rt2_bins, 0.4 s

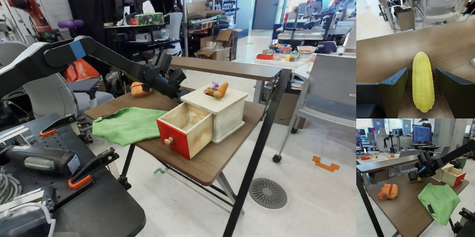R 683 28 23, 77 -14 -63, -18 -98 0, 48. Camera 211 -459 341, 55 65 -52, 73 -68 -8

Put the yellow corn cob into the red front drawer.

0 129 127 127 128 128 127 200
